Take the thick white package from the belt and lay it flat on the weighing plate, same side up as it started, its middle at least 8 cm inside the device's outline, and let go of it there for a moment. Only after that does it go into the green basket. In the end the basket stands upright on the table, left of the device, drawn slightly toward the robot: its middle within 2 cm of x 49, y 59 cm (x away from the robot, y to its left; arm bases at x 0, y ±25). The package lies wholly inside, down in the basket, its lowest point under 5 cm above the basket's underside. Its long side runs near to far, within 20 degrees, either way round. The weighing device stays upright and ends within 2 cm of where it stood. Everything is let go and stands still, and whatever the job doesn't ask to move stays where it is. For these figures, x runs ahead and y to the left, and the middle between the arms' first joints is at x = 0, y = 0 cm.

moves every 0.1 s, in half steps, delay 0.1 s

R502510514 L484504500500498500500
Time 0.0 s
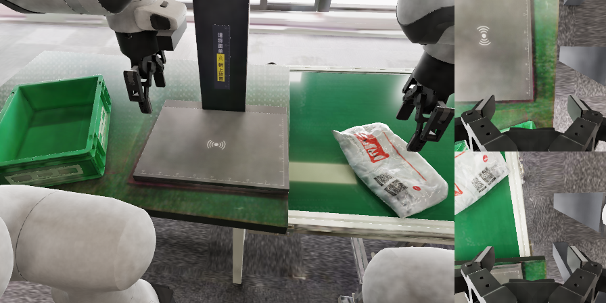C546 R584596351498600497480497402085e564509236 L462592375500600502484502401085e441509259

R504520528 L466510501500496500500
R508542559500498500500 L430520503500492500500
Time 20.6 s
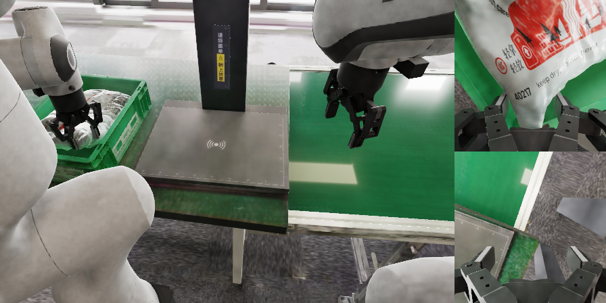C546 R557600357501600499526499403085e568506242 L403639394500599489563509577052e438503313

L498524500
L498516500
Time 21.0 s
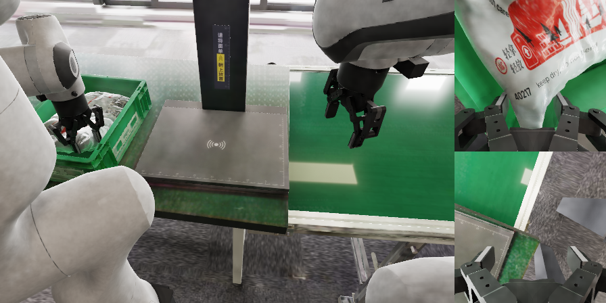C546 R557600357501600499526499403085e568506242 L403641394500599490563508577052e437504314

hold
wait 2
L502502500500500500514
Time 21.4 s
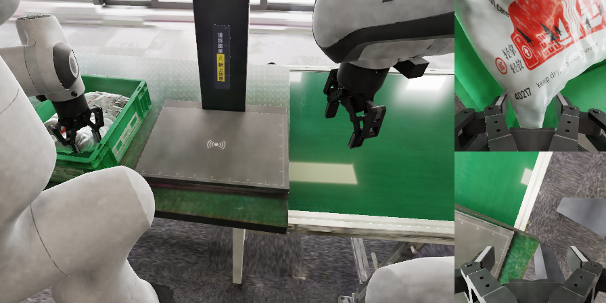C546 R557600357501600499526499403085e568506242 L403642394500599489563508577052e437504314

L500502500500500500512
L500500500500500500512
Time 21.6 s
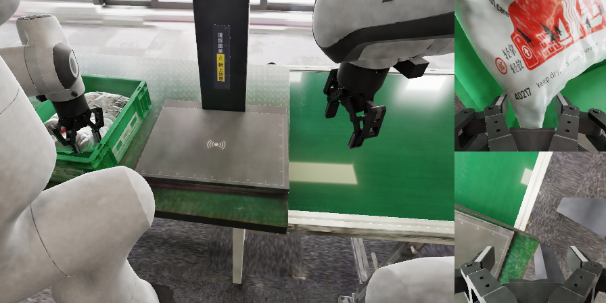C546 R557600357501600499526499403085e568506242 L403642393500599489563509577055e437504314

L500496502500500500506
L501478504
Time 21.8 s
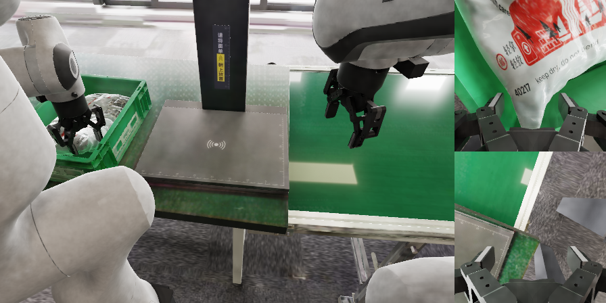C546 R557600357501600499526499403085e568506242 L403642393500599489563509577064e437504314

L500462502
L502440500
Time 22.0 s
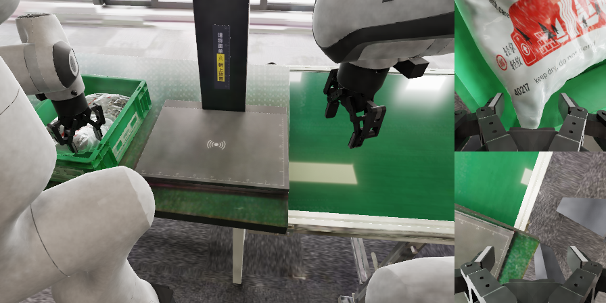C546 R557600357501600499526499403085e568506242 L402640394499599489563509577064e438504313

L504430497
L504416499506500497508
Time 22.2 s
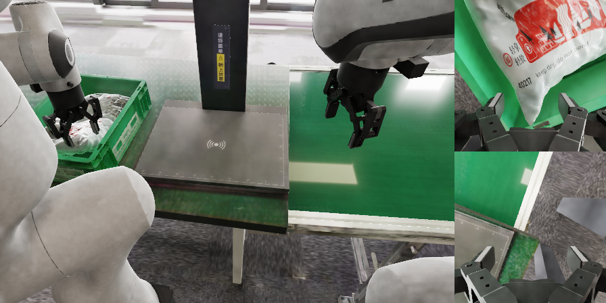C546 R557600357501600499526499403085e568506242 L402631394499599489563509577064e441502308

L502406500510500497508
L502398498510500497514
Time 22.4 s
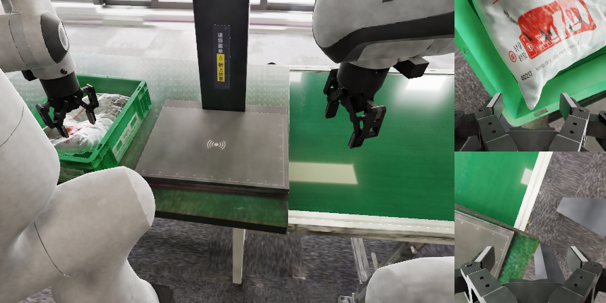C546 R557600357501600499526499403085e568506242 L402621394500600493563506578072e445501302

L504398497510500499509
L504424501508500497510
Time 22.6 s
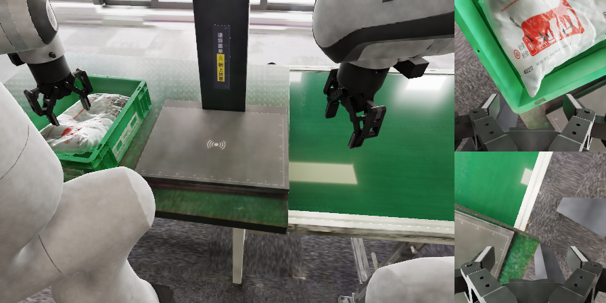C546 R557600357501600499526499403085e568506242 L402610394500600496563503578081e449501295

L504450497506500497500
L502484500
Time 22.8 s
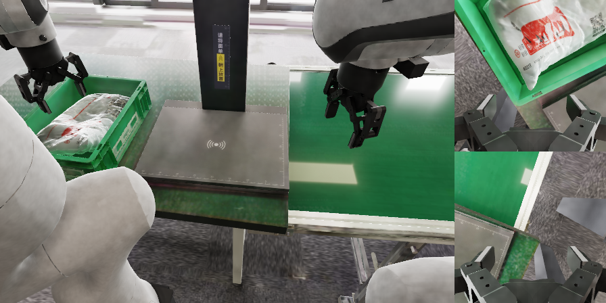C546 R557600357501600499526499403085e568506242 L402605394500600498562501578085e450501292

L502494502
L504500501
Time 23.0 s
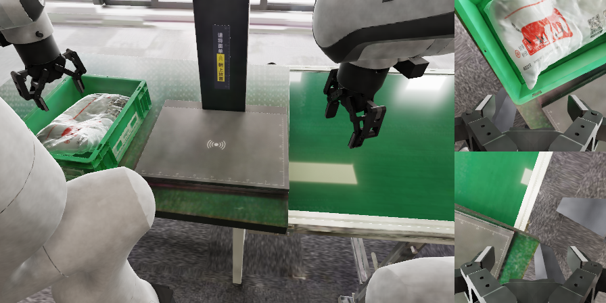C546 R557600357501600499526499403085e568506242 L402604394500600499563501578085e451501291

hold
hold
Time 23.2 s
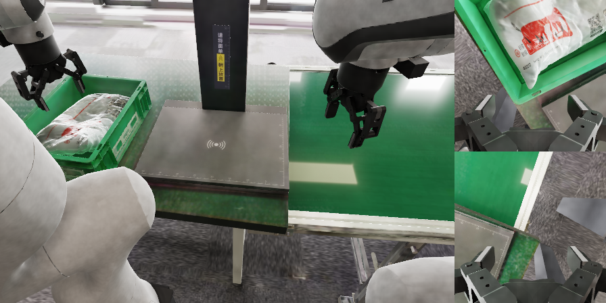C546 R557600357501600499526499403085e568506242 L402604394501600499562501578085e451501291

hold
hold
hold
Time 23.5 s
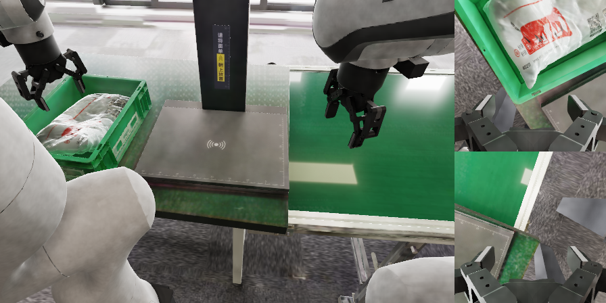C546 R557600357501600499526499403085e568506242 L403604394501600499563500578085e451501291

hold
hold
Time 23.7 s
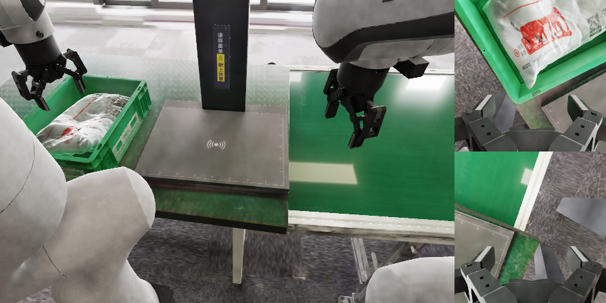C546 R557600357501600499526499403085e568506242 L403604394501600499563500578085e451501291

hold
hold
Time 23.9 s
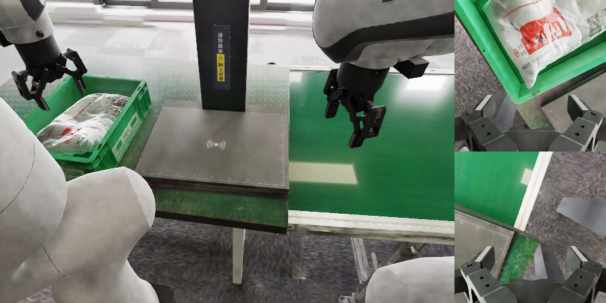C546 R557600357501600499526499403085e568506242 L403604394501600499563500578085e451501291

hold
hold
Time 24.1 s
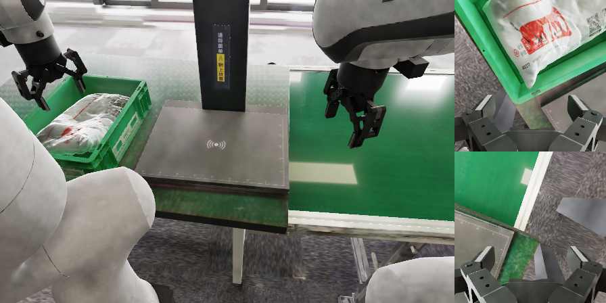C546 R557600357501600499526499403085e568506242 L403604394501600499563500578085e451501291

hold
hold
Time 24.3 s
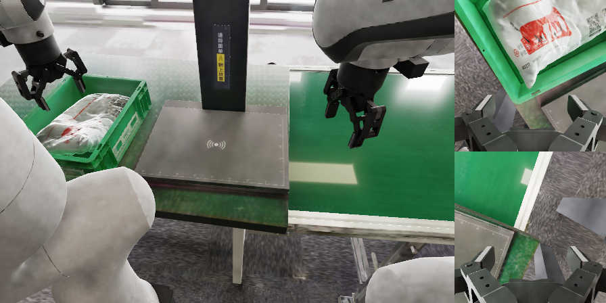C546 R557600357501600499526499403085e568506242 L403604394501600499563500578085e451501291

done
